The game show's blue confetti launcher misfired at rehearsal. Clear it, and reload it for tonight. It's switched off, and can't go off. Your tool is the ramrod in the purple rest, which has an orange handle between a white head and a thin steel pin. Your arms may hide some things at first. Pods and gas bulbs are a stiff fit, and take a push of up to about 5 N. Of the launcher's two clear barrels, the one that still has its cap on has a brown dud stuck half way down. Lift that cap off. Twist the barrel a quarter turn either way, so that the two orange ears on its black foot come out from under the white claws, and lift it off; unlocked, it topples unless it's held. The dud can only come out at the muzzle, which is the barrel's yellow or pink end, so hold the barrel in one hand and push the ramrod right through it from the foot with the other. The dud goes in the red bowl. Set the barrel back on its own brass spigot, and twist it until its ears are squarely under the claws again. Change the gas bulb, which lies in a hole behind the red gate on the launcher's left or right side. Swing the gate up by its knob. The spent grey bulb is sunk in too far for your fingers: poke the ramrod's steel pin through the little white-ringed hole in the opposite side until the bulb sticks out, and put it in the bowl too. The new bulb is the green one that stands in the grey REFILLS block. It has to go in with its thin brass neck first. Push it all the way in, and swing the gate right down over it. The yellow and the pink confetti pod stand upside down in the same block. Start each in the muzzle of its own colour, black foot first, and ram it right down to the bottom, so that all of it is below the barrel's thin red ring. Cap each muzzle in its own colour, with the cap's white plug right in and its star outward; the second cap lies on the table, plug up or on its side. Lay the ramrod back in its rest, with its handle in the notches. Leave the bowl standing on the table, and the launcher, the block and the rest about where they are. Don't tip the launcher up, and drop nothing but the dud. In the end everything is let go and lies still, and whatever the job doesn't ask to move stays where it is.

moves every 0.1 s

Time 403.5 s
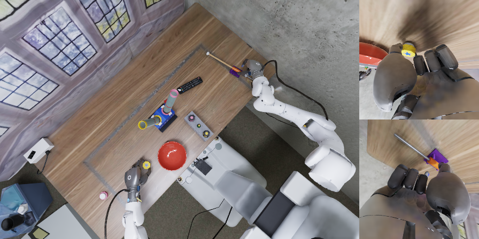C580 R593766374480597517447504415039e659710276 L452775228531591529430501572039e500698120

R496512505 L500500499499500500530
R494516505 L500500499500500500524
R494515505 L499500499500500500505
R495514504 L494486495
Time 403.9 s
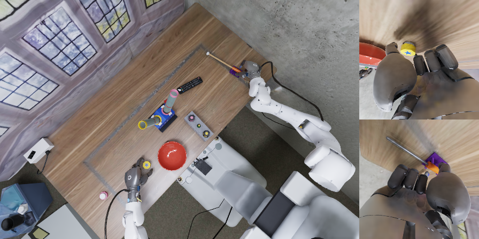C580 R592772375480597516446503416039e656713275 L453774228532590529430502572064e500697119

R496512504e488511494 L490473492
R497506503500501500460e490509494 L498468493497501507500
R498504500499501501460 L512473496494501513500
R498499501500500500487 L528480500493503516500
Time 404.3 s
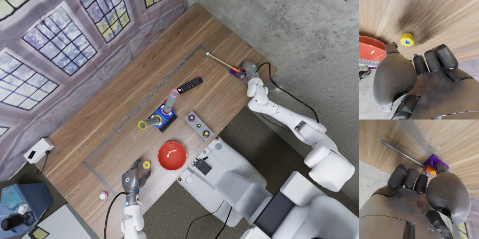C580 R591775376480597516446503416015e653716273 L452763226520595524430497571064e500688112

R499499501501500500487 L535488501493504516500e514481476
R499499501501500500487 L537490505492505516500e516495482
L535487509493503516500
R499489501 L530483516494503517500
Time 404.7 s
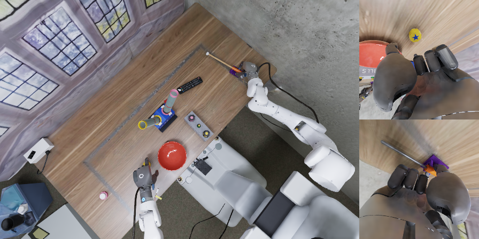C580 R591775376481597517446503416015e653716273 L463759228496599512435489575064e504684106

R499479501e501498503 L528484520493504517500e504514503
R498474501e502497504 L523484524493504517500e501525512
R498477500 L517478533496503516500
R499485501 L513477535496503516500
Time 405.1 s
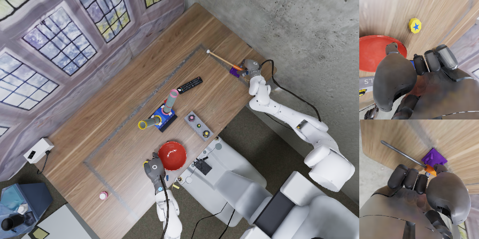C580 R591767376481597517446504416015e654714275 L470755235472596500442483580064e503691110

R499492502 L513478536496503515500
L513478537497503515500
Re495507494 L513478536496504515500
Re494508492 L513480536495504515500
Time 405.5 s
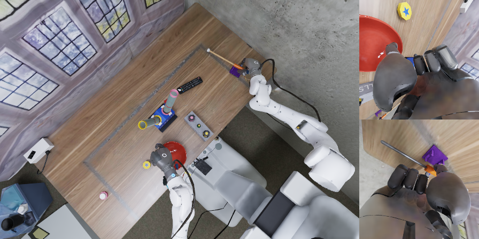C580 R591766376481597517446504416015e654715274 L473749246451587492449479583064e502703123

L510479537496504515500
R501498501 L508481537496503514500
R501497502 L505482535495503515500
Re493508492 L504483536495503515500
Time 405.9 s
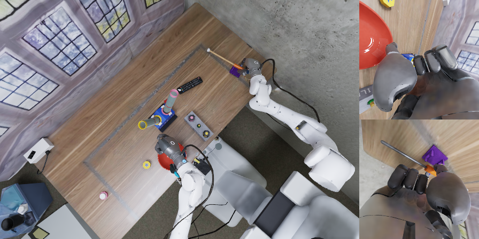C580 R591765376481596518446505416015e653715274 L475743257434574487457476587064e501711140

Re492510490 L502484536495503515500
R500503498 L500484535495503514500
L498484535495503514500
L495484534496503514500
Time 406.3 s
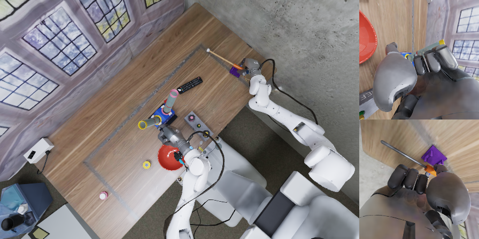C580 R591765376480596517446504416015e651717271 L475739269420558484464476590064e501715155

L495486533496503513500e506504536
Re491509490 L495488528496502511500e508504531
Re490510489 L496490525497501509500
R499503498 L496491516499501506500
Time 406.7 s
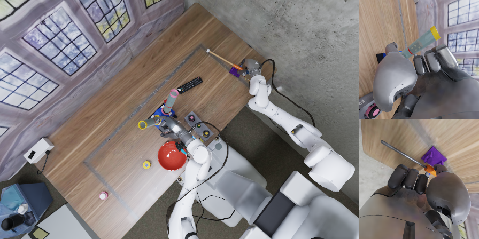C580 R591766376480597517446503416015e650720269 L473736278413546483470476592064e503716166

L497492513498501505500
R500498501 L495492513498501505500
Re491508491 L496492512499501504500e508504510
Re490509490 L496492510500501504500e511506508
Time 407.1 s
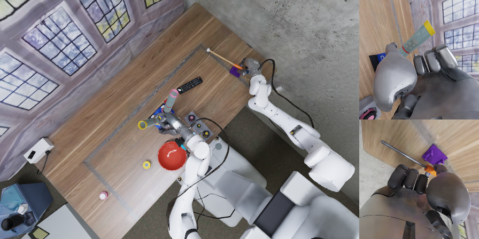C580 R591765376480596518446504416015e649721268 L472734283410539483473477593064e504715170

R500502499 L498497508500500502500
L499500506499500502500
L499498507499500502500
Re491507492 L498496509499501503500
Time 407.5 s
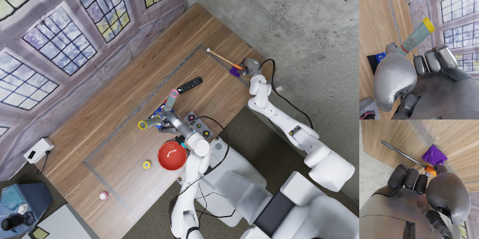C580 R591765376481596518446504416015e648721267 L471735284409537482473478594064e506717172

Re490508491 L498493507e508504506
R500502499 L497493507500500503500e510505505
L499498506
L500501504
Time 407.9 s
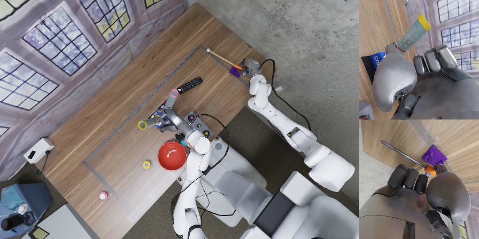C580 R591766376480596517446504416015e646723265 L470733287408534482474477594064e508717174

hold
L499498501
L499498501
L499498501
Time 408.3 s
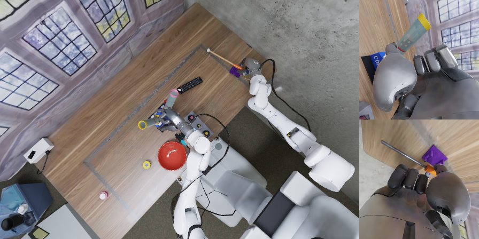C580 R591766376480597517446504416015e646723264 L470733287408534482474477594064e509717174

hold
hold
L493501499
L486504498500500501500
L480506495
